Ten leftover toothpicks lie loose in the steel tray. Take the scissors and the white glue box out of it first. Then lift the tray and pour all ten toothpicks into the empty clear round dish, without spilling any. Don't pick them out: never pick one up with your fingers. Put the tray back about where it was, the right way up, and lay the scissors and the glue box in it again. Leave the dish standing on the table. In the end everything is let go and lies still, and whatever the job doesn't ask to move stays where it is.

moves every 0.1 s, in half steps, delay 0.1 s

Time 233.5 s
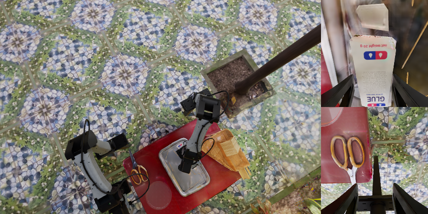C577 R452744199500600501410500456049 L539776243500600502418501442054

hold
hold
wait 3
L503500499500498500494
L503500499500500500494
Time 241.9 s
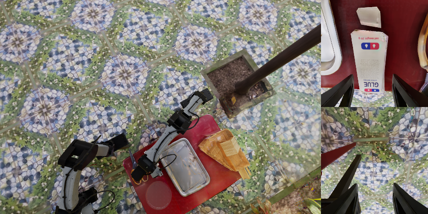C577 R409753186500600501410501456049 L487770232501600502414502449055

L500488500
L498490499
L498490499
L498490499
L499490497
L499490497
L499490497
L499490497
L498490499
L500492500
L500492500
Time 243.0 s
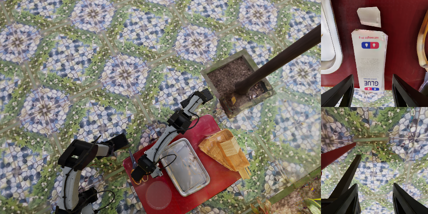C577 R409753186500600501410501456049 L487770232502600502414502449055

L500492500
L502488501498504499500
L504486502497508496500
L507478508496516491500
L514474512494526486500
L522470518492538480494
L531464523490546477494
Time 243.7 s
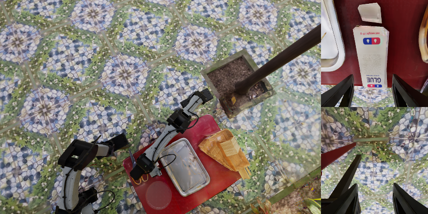C577 R409753186500600501410501456049 L487769233505600502411506455054

L539462525489550474494
L544464528489552469500
L545472526489552469495
L547480527490552468500
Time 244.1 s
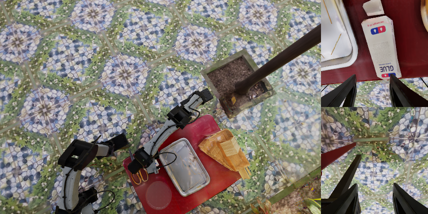C577 R409753186500600501410501456049 L490765238514599497405513472048

L547482527489554469495
L543482520486554470500
L539482516485554472495
L536482512484554474500
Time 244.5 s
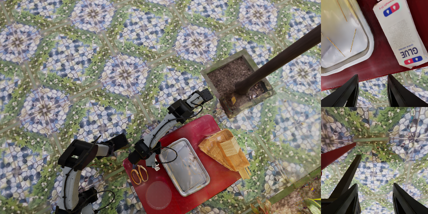C577 R409753186500600501410501456049 L497763246529595490404529499041

L536486512484554474495
L538488513484552474500
L536488510484552474495
L534490509484552474500
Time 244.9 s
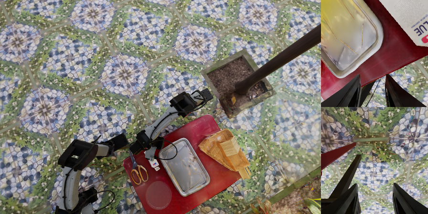C577 R409753186500600501410501456049 L502762250536591480410539519036

L535494507484554474495
L536496510484554474500
L533498506484554474500
L529500504483552473500
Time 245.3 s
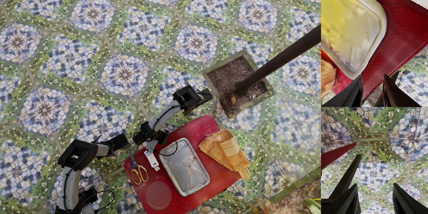C577 R409753186500600501410501456049 L508763256541585467426552542030

L528506499483552473500
L527512496484552474500
L517506489484538483500
L510506480485532485500
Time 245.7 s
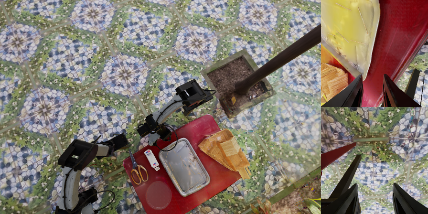C577 R409753186500600501410501456049 L514766260542579455445562556030

L505506478485528490500
L507510481486528488500
L507504486489522490500
L503500481489518494500
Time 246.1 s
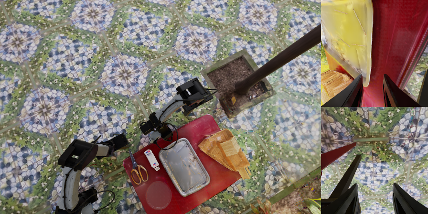C577 R409753186500600501410501456049 L516768259540576448455566561030

L501502480488514496500
L507506481489512494500
L508504484489510494500
L508502484491508495500
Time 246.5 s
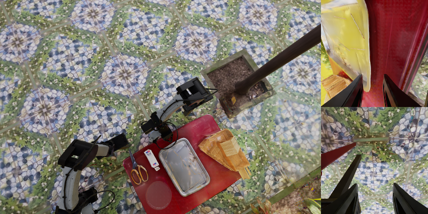C577 R409753186500600501410501456049 L516770258538574444462568563030

L508502484493506496500
L508500484492504498500
L509498487492502498500
L511498488493500496500
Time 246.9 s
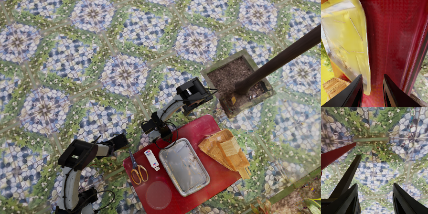C577 R409753186500600501410501456049 L515771257536573442464568564030

L512496490493500496500
L512496490493500496500
L512496490495500497500
L512498490495500497500
L512498490495500497500
L512498490495500497500
L512496490495500497500
L512498490495500497500
L512498490495498497500
L512498490495498497500
L512496490495498497500
L512496490494498499500
L512498490495498497500
L512498490495498497500
L512496490494498499500
L512496490494498499500
L512498490495498497500
L512498490495498497500
L512496490494498499500
L512498490495498497500
L512498490495498497500
L512498490495500497500
L513502484495498497500
L514506478494498499500
L517514468494498499500
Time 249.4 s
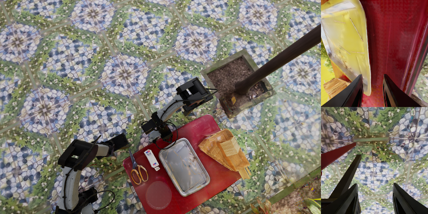C577 R409753186500600501410501456049 L515771257536573442465568564030

L516520461495500497500
L518528462496500495500
L519532467497502494500
L519532472497502494500
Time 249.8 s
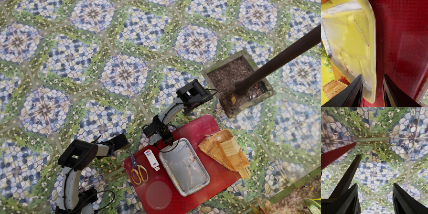C577 R409753186500600501410501456049 L517772253536573442463568563030

L520528474496502495500
L516522482496502495500
L516518482
L516514482
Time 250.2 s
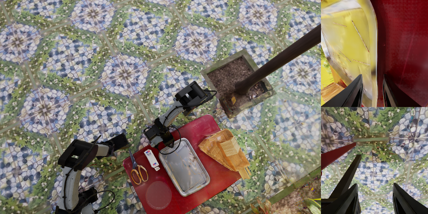C577 R409753186500600501410501456049 L518775250536573442463569563030

L519514481
L524514481
L524514481
L522514484
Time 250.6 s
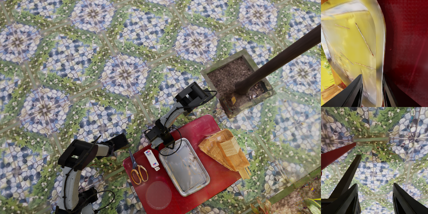C577 R409753186500600501410501456049 L519775247536572441463569562030

L518514487
L516514490
L515514492500500496470
L514514494500498496470
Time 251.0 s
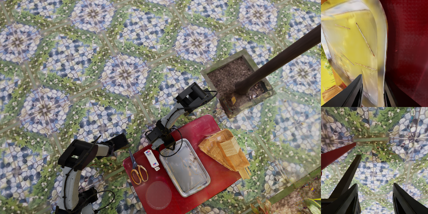C577 R409753186500600501410501456049 L520775246536572441464569563021

L514512494497498496489
L513512496499498497492
L513512496499498497492
L513512496499498497492
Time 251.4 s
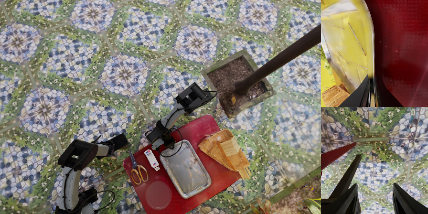C577 R409753186500600501410501456049 L520775246536572441464569563009

L513512496
L513512496
L513510498
L509508500
L505506503
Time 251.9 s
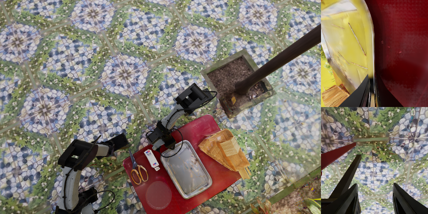C577 R409753186500600501410501456049 L521776245537571440464570562009

L505506503
L504506502
L504506502
L504504502
L504504505
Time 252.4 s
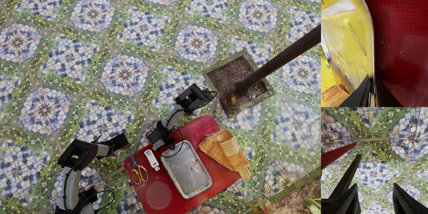C577 R409753186500600501410501456049 L521776245537571440464570561009

L504504505
L504504505
L504504505
L504504505
L503504504
L503504504
L503504504
L504504502
L503504504
L503504504
L503504504
L503504504
L503504504
L503504504
L504502502
L502496501
L502488501
L502464501
L502440501
L500410500
L497386496
L494390490493500501492
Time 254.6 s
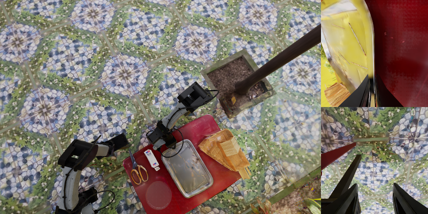C577 R409753186500600501410501456049 L522772246538573443465568564009

L494402490492500503492
L497428489489500499492
L496440487486500502492
L492446480483500502492
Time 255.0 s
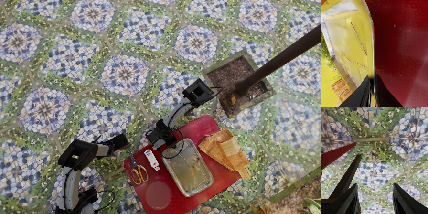C577 R409753186500600501410501456049 L522765248539575447466565568008

L490444477479500505492
L489444474479500505492
L487444473478500507492
L487444473478500507492
L487444473478500507492
L487442473478500507492
L487442473477500506492
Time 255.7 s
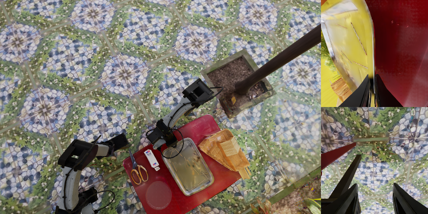C577 R409753186500600501410501456049 L523765249539576448466565569008

L489448474479500505492
L491456475481500501492
L491460477482500500492
L491460477482500500492
